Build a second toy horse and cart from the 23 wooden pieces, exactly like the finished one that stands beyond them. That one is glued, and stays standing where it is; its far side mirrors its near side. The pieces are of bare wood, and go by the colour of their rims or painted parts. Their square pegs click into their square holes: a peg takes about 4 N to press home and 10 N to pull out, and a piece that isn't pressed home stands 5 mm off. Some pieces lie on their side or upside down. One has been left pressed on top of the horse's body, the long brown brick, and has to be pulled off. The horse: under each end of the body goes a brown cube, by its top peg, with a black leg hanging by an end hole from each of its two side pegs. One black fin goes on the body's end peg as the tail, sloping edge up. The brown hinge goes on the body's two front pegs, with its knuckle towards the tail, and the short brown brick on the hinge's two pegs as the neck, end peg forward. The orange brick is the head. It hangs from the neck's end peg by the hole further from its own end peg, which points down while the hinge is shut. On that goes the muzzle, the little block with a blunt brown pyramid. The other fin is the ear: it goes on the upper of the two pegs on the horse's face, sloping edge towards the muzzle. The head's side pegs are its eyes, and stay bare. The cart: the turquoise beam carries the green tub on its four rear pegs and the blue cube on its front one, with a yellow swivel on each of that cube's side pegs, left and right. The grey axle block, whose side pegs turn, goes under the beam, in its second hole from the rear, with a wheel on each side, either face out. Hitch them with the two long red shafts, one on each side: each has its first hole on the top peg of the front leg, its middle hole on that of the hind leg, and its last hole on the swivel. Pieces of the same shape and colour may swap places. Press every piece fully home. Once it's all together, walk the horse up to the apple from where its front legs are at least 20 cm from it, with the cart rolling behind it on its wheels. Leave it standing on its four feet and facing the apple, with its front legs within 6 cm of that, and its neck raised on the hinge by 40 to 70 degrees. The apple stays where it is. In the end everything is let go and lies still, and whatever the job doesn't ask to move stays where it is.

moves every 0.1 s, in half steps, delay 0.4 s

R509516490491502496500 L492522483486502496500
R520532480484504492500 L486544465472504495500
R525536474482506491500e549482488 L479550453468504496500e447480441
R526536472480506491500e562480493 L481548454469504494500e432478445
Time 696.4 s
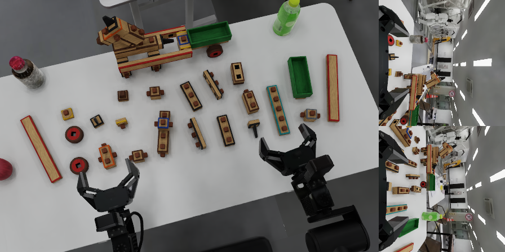C574 R558724315466512593594505534106e597696182 L448716293470492595596496529107e478700158

R518538470480502489500 L486548457468506496500
R520536472480504491500 L489548456468504496500
R513522483487502495500e542486507 L489526472482502497500e446482478
R514516487491502496500e550484513 L490522477484502498500e435482481
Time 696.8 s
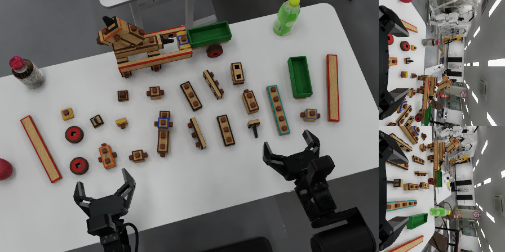C574 R562730312470524592595505529106e601695180 L444725287472511595596497528107e473698152

R513522483489502493500 L492530475480506497500
R511524482487502495500 L492528473482504497500
R505512489493500496500e525492507 L491514485490502499500
R508508494495502497500e528490511 L493512488492502498500e472490495
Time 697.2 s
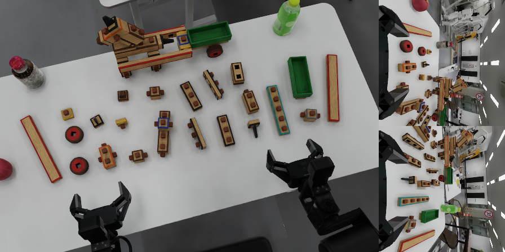C574 R566736307474536590596503526106e608692180 L442734279475530592596498527107e464694145

R504512491495500497500 L493514486490500497500e468490496
R505512489495500497500 L495516486490502499500
R506510491495502497500 L499512489492502500500
R506508493494502498500 L497510489492502500500
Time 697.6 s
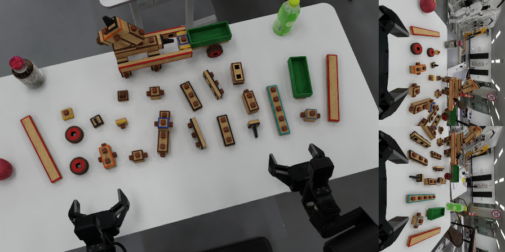C574 R568740305477543587597502524106e613690181 L441738275478540589597499524107e458692143

R505508495494502498500e515494506 L494510490492500498500
R506508493e516494508 L494510490494500498500
R503506495497498497500 L494508492494500500500
R503506497 L497504495
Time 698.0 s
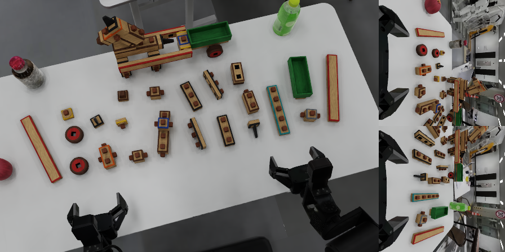C574 R569742303479548585597501524106e616689181 L440742273480547586597500523107e454691142

L496498499
hold
hold
hold
